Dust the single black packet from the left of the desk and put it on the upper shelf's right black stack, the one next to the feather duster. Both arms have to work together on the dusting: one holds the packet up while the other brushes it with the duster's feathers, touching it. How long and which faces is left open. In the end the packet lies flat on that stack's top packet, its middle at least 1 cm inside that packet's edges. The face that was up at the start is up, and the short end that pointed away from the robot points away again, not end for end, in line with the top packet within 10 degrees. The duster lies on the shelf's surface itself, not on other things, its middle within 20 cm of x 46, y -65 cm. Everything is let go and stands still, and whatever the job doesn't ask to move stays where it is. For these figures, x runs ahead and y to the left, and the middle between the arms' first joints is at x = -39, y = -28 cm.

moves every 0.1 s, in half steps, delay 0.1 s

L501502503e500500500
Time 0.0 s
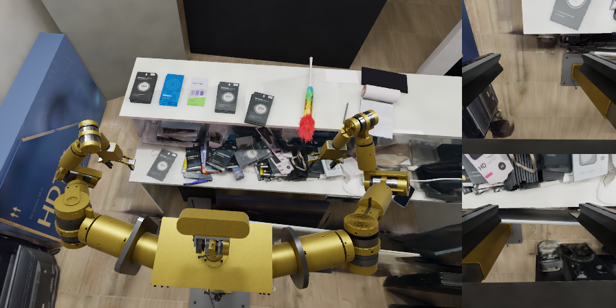C563 R613801386500600502600500494091e646749345 L374799380499600502600502493091e337752355

L503510508502500501500e501502498
L505518519503500503500e501502498
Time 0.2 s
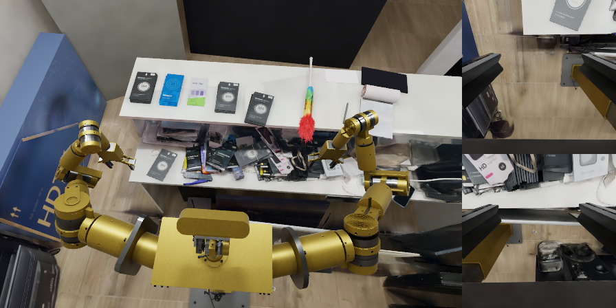C563 R613801386500600502600501494091e646749345 L375799381499600503600502493091e337752355

L503528529505500504500e501502498
L501536541508502507500e498504495
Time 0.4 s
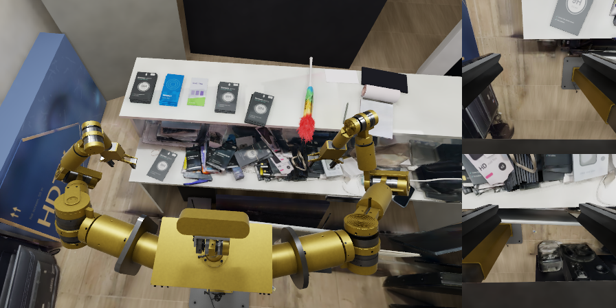C563 R613801386500600502600501494091e646749345 L375801384497600505600503493091e337752355

L497544551511504511500e498506493
L493550560514506514500e499508491
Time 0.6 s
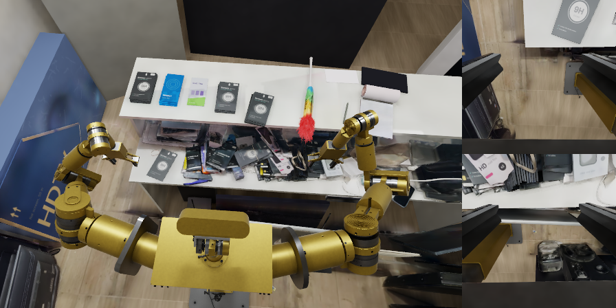C563 R613801386500600502600501494091e646749345 L375805390495599510600506493091e336753354

L486556568516510515500e497508490
L481558574519514518500e496510488
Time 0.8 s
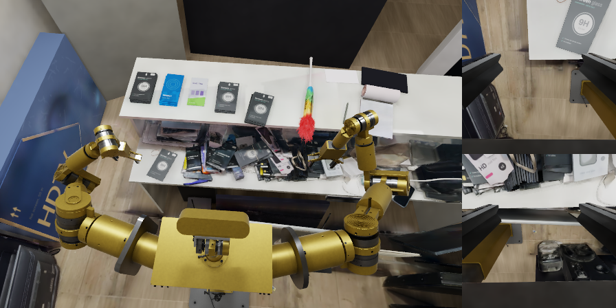C563 R613801386500600502600501494091e646749345 L375810397490598516599512490091e336753354

L477558579521520523500e498510488
L478556582521528528500e500510489
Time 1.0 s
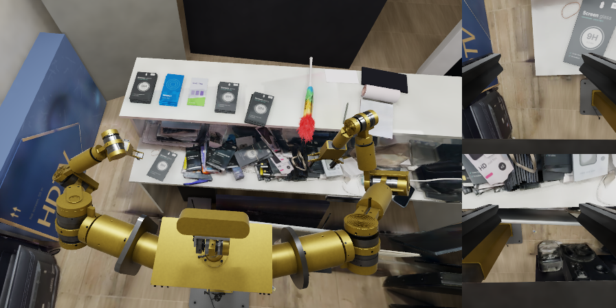C563 R613801386500600502600501494091e646749345 L373815406484595525597520486091e336754352

L481554581522532530500e499512487
L491550576522540530500e497514486
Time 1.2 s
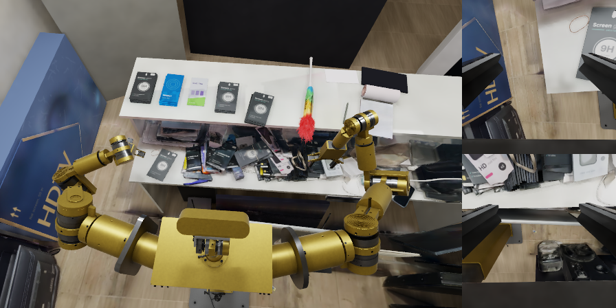C563 R613801386500600502600501494091e646749345 L371820416478591536592531477091e336755351

L503546568520546532500e498514484
L516546558518550535500e500514485
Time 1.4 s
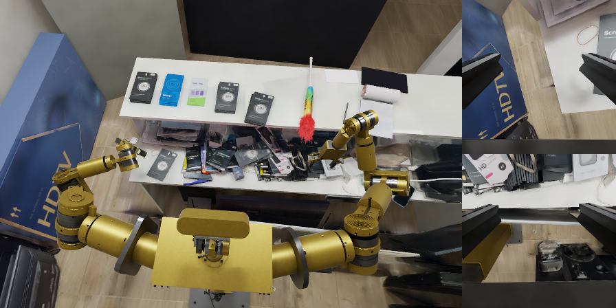C563 R613801386500600502600500494091e646749345 L371825425475584548583544466091e335757350

L532546545516554534500e500514485
L549548528513558533500e498514484
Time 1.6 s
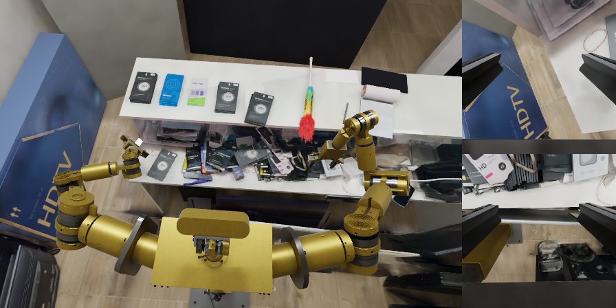C563 R613801386500600502600500494091e646749345 L375830433477575562565560453091e335758348

L558550512511558532500e498514484
L566552496507558531500e498514484
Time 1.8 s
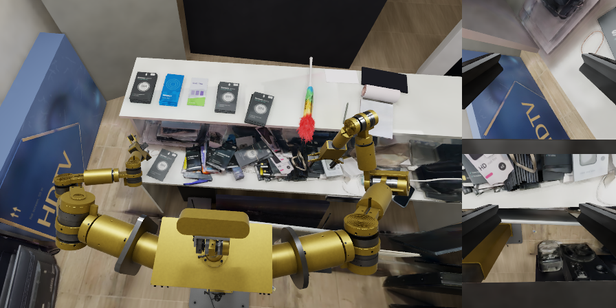C563 R613801386500600502600500494091e646749345 L380833435481570569550567445091e335759346

L570554480506556528500e497512486
L566554468504550523500e499510487
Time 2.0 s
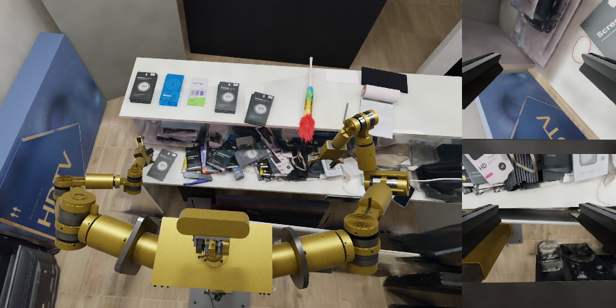C563 R613801386500600502600500494091e646749345 L388838434490566574530573439091e335761345

L558550463501542520500e498510488
L548542465500534515500e501508492
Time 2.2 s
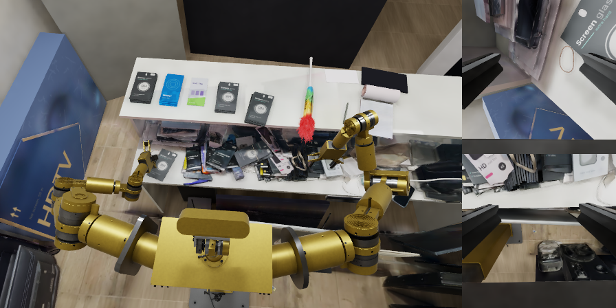C563 R613801386500600502600500494091e646749345 L395843431498565576513576436091e334761344

L536532469501526513500e500506494
L518520481501514509500e501504496
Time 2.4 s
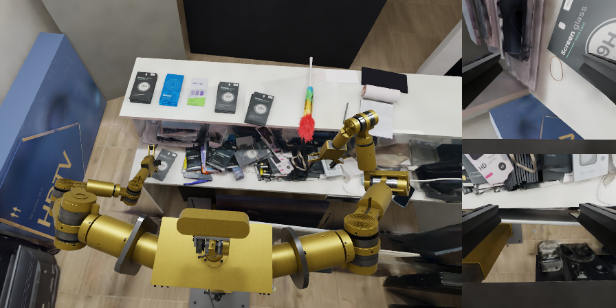C563 R613801386500600502600500494091e646749345 L400846427504564577501577436091e334762343

L507510494e501502498
hold
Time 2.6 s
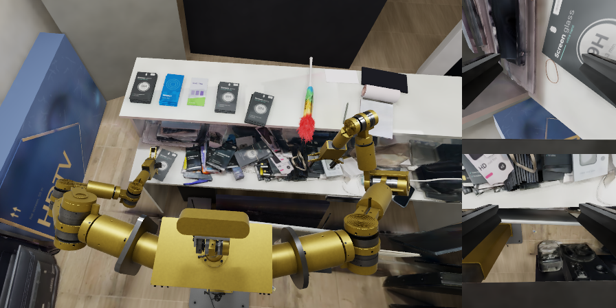C563 R613801386500600502600500494091e646749345 L401848426505564577497577436091e334762342

hold
hold
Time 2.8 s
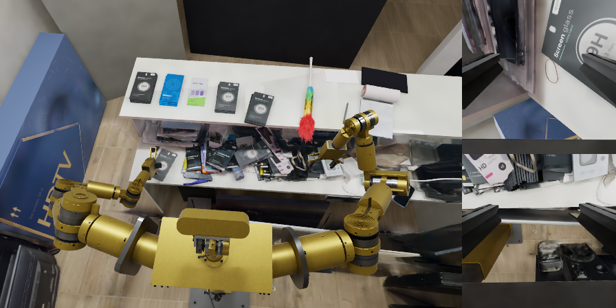C563 R613801386500600502600500494091e646749345 L401848426505564577496577436091e334762342

hold
hold
hold
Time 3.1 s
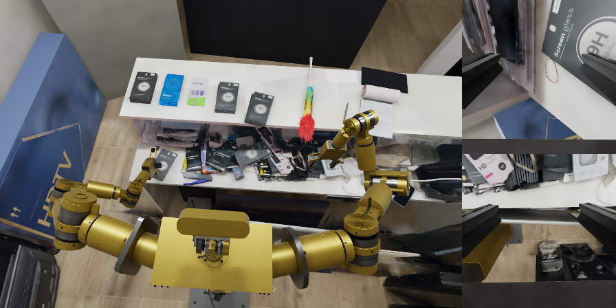C563 R613801386500600502600500494091e646749345 L401848426505564577496577436091e334763342

hold
R500490500 L504510500
R500480500504500500500 L510520502
R499476502506500500500e522472498 L512524503
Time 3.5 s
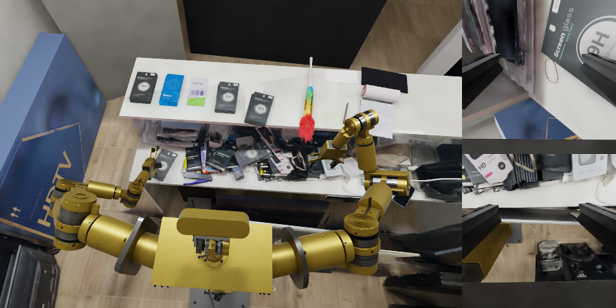C563 R613799385500600503600501494091e647748345 L402850426504564577496577436091e335763343

R501476503504500500500e527466498 L512524503
R509474504505500498500 L508520501
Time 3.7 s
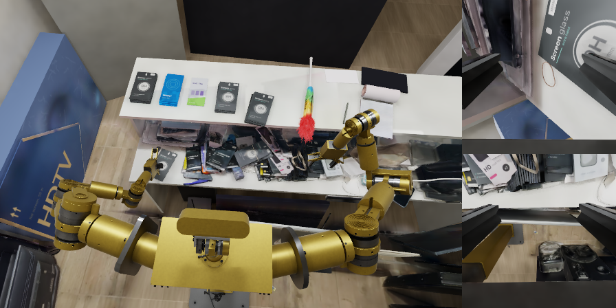C563 R612798385499600504600501494091e648746345 L402852426504564577496577436091e337764343

R503474503 L504514500
R500476500504500500500 L501512498
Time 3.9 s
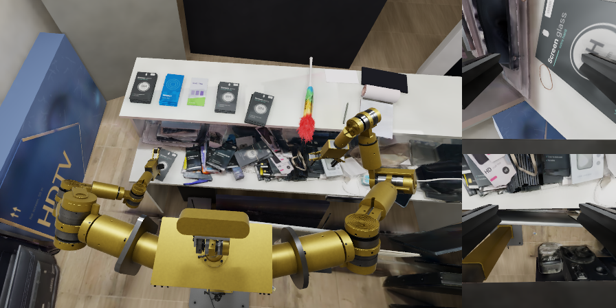C563 R613795385500600505600501494091e649744345 L403854427504564577496577436091e338765343

R499474502506500500500e525462497 L501512498
R501474503506500500500e531456493 L498508488
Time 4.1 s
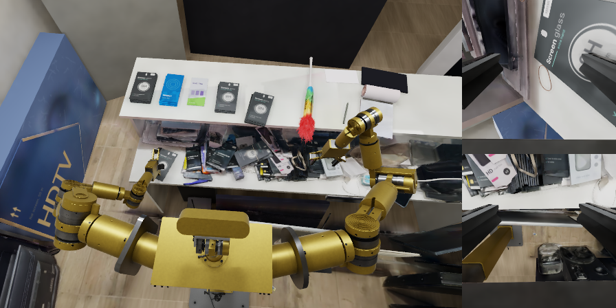C563 R612793385499600507600501494091e650742346 L403854427505564577496577437091e338766343

R510472502505502498500 L496504477
R504474501505500498500 L497504471
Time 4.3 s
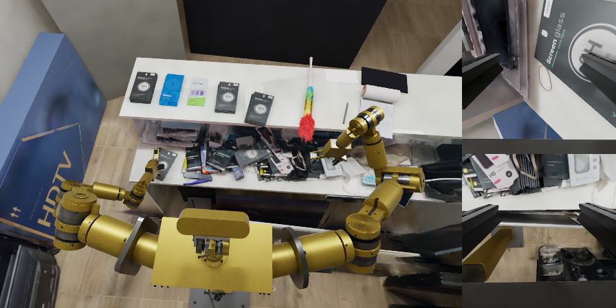C563 R613790385499600509600501494091e653738345 L403854426505563577497578437091e338766342

R499476502e516468498 L497506471
R499476502504500500500e519462495 L496506473
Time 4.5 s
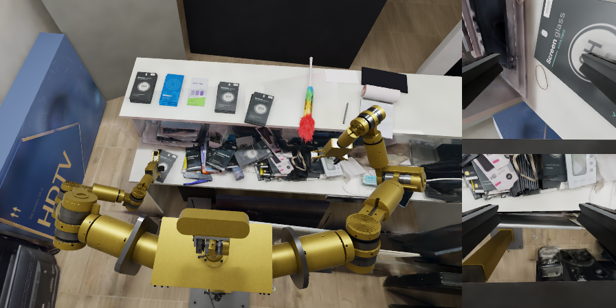C563 R612788385500599510600501494091e654736345 L404854423505563577497578437091e338767341

R507472503507502498500 L494506472
R503474503507500498500 L495506470
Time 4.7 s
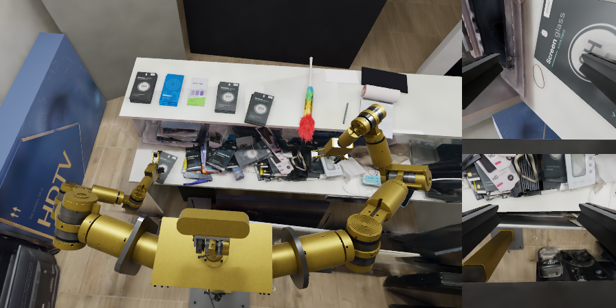C563 R612785385500599512600501494091e655732345 L404854421505563577497578437091e337767340

R501476503 L495506470
R499474502504500500500e515466495 L496504473
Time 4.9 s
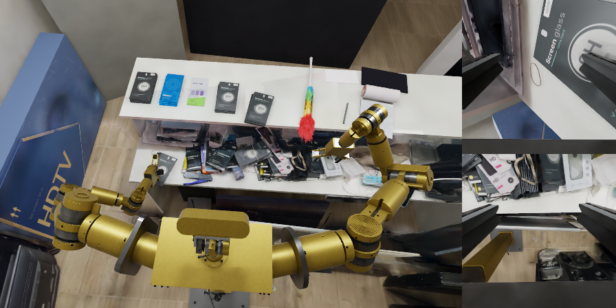C563 R613783385501599514600500494091e656730345 L403854418505563577497578437091e336767339

R499474502506500500500e519462490 L494506472
R507472503507502498500 L495506470
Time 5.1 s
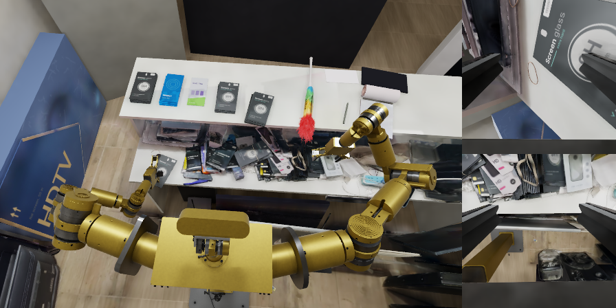C563 R612780385500599515600501494091e657728345 L403854416505563577497578437091e336768338

R504474501 L495504470
R499474502504500500500 L495506470
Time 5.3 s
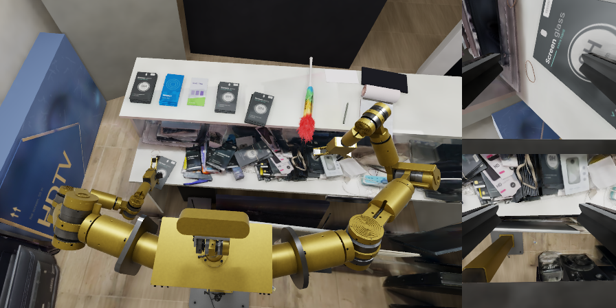C563 R613778386501598517600500493091e658725345 L403854413505563577497578437091e335768337

R499474504e514470493 L496506473
R499486502e518470488 L498504482
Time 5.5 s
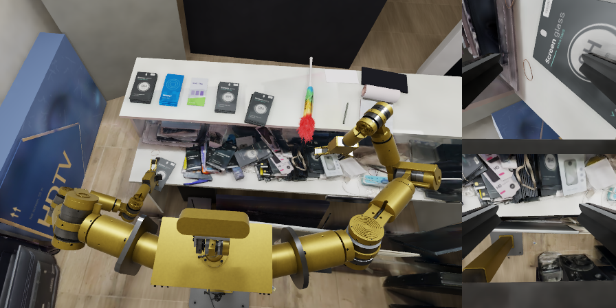C563 R613775385501598518600500494091e658723345 L402854411505563577497578437091e335768336

R504482501504500500500 L498498484501500498500
R502478501506500500500 L497488481504500500500
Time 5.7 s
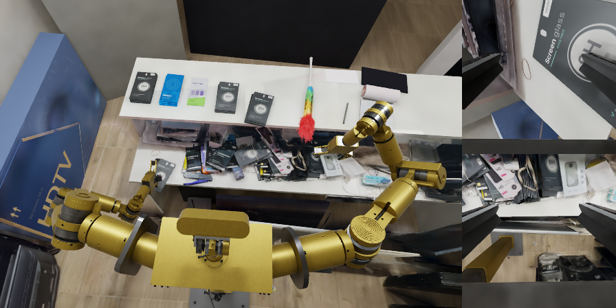C563 R613774386501598519600500494091e659720344 L402854409505563577497578437091e335768335

R502474501 L497484480506500500493
R501474503504500500500 L499482480507500498493
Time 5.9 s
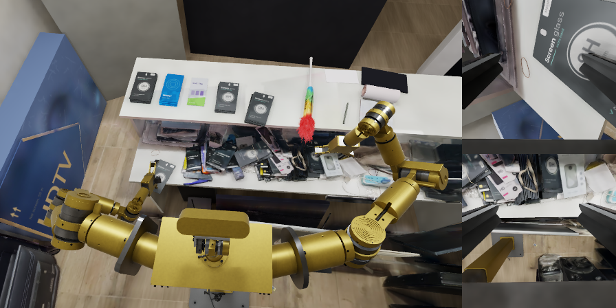C563 R613772386501598521600500494091e660719344 L401853407505562578497579438091e334769334

R499474502506500500500e509472493 L499482480507502498491
R499476502506500500500e510468491 L499484480508502501500
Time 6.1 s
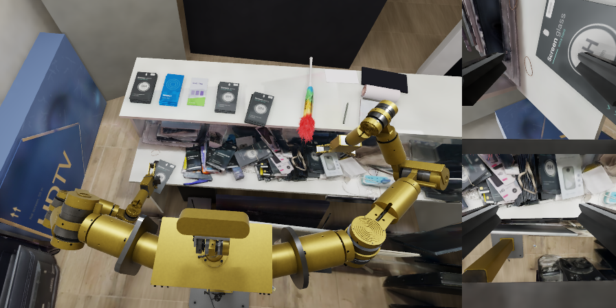C563 R613769386501597522600501494091e660717344 L402851405506559580497580441084e333769332

R504474501505500498500 L497482481508500501494
R501474503504500500500 L499482480507500498500
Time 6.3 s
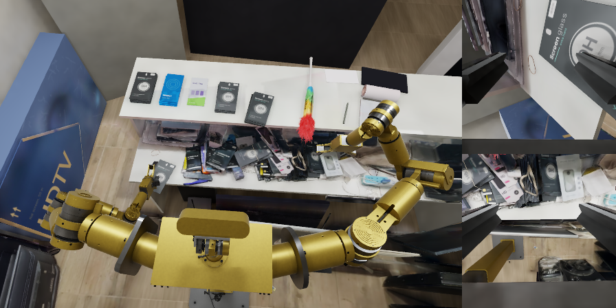C563 R613767386501597524600501494091e661715343 L401849404506557582496582444081e333770331

R499484502 L501492487
R500494500e504488495 L500502496e498506488
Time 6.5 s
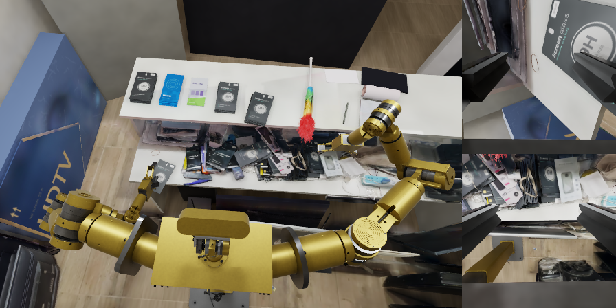C563 R613764386501597526600501494091e661714343 L401847402506555584496584445078e333770330

Re504490495
hold
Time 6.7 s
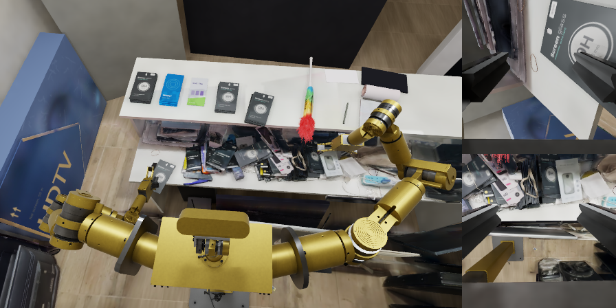C563 R613764386501597526600501495091e661713343 L400848401506555583496584445078e332771329

hold
hold
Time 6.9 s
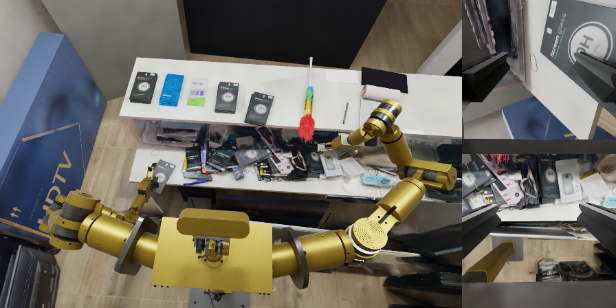C563 R613764386501597526600500495091e661712343 L400848401506555583497584445078e332771328

R496500511502502501500e497500503
R481498542507504505500e489504511
R462496580513506510500e479508520
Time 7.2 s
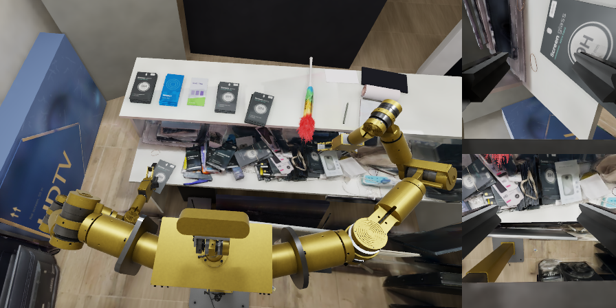C563 R612764388501596528600501493091e661713343 L400848401506555583497584445078e332771328

R451496614517506511500e467512528
R450494642522508511500e458516535
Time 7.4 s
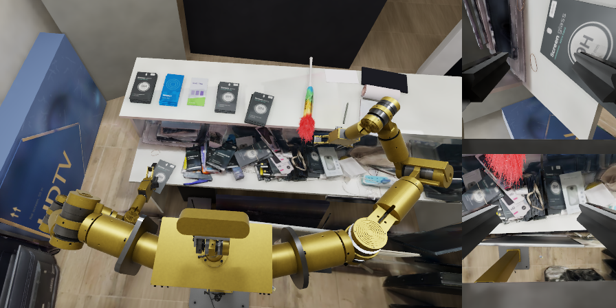C563 R608763399498594534599506490091e658714345 L400848401506555583497584445078e332771328

R454494660524510510500e450520538
R465498669524512505500e444522538
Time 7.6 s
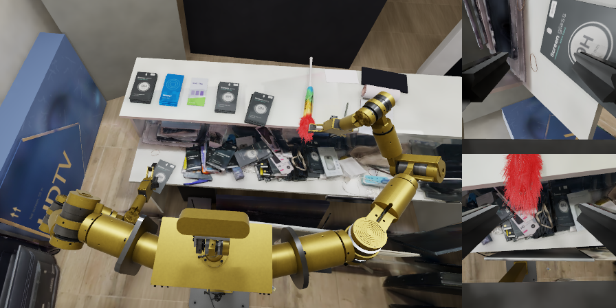C563 R604761415496590542599511487091e654715349 L400848401506555583497584445078e332771328

R478504670526512500500e440522538
R490508662526510495500e439524534
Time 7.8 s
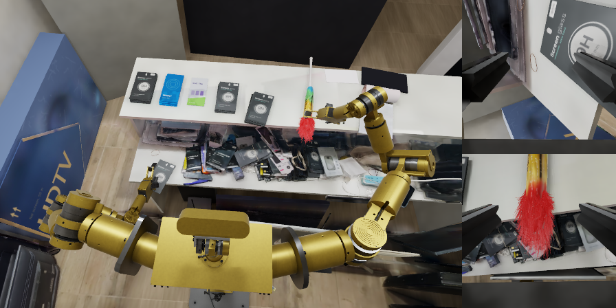C563 R601760434497586552598513483091e648718352 L400848401506555583497584445078e332771328

R504514648522508489500e439524530
R510518627519506484500e440522528
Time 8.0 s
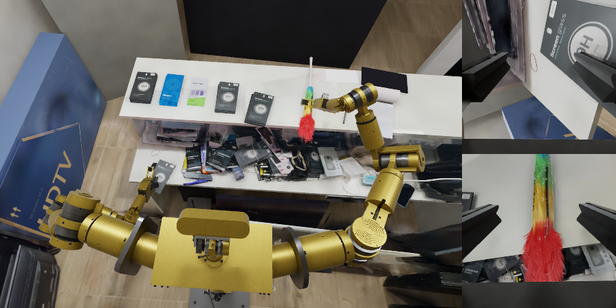C563 R602761452502580560597512481091e642720356 L400848401506555583497584445078e332771328

R513518604517504483500e446522522
R511518580513502484500e455518516
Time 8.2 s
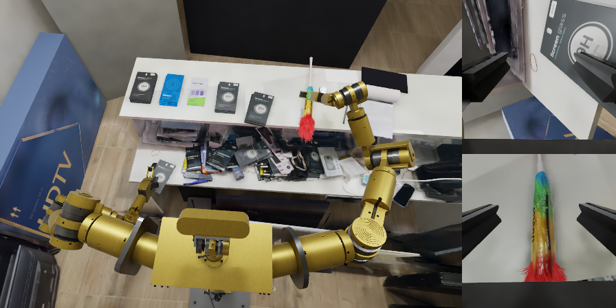C563 R604762465508575566598508479091e637722358 L400848401506555583497584445078e332771328

R508516555508502486500e465512512
R503510531506500491500e478506506
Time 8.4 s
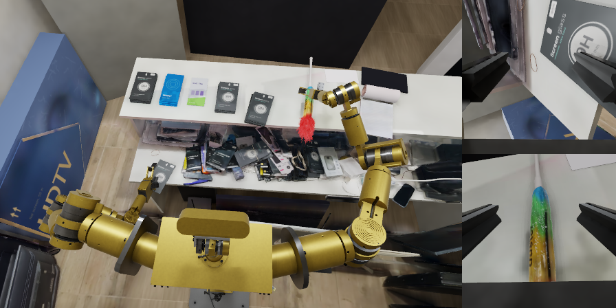C563 R606763473513571569598503478091e633724360 L400848401506555583497584445078e332771328

R497504512e492504503
hold
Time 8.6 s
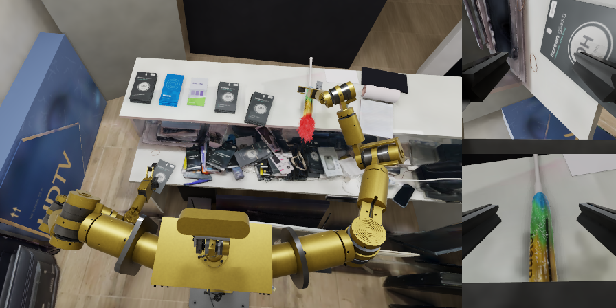C563 R606764475515570570598501478091e631725360 L400848401506555583497584445078e332771328

hold
hold
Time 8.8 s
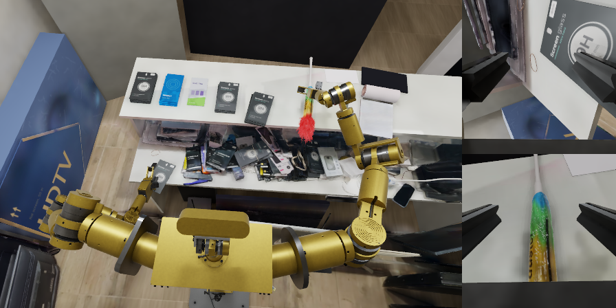C563 R606764475515570570598501478091e631725360 L400848401506555583497584445078e332771328

hold
R501508503 L496500490504504500494
R502516507 L489502478508510497494
R502520507 L485508473507510498500
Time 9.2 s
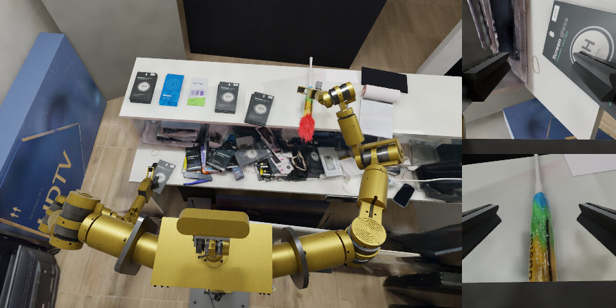C563 R606765476515570570598501478091e631725360 L401847401509552585497585448074e331770327

R502520505498500499492 L480508475508510501494
R504522506498500499492 L486506475509512499494
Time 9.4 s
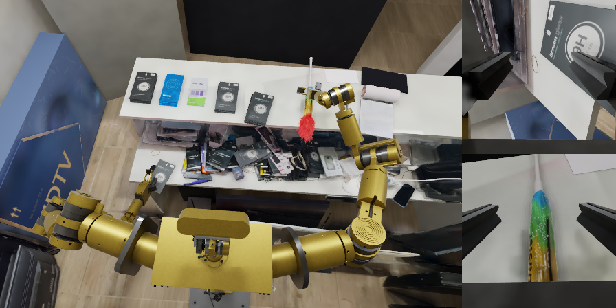C563 R606767477515570570598501478090e630726360 L400847398512550586496587451071e329769326

R502518507500500500494 L484508476509510499500
R502520507500500500494 L484508474509510499494
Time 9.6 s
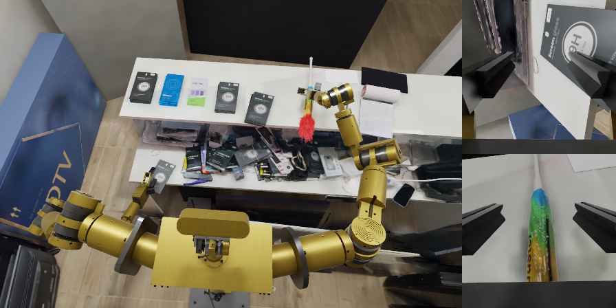C563 R607769477515570570598500478083e630727360 L399848396516546587495589454067e327768324

R502520507499500502495 L485508473509512499494
R502520505 L484506476507510498500
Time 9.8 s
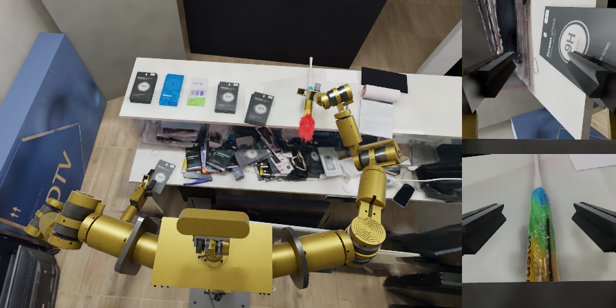C563 R607772478515570570598501478078e630728360 L398848392522542588494591458061e325767323

R504520506500500500495 L484506476509510499494
R503520508 L484506474509510499494
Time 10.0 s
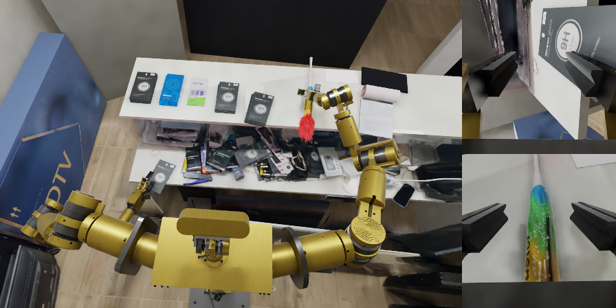C563 R607773479515570570598501479078e630728360 L397849391524540588494591460060e325767322

R502520505 L486508475507510498500
R502520505500500500495 L488506476509512499494
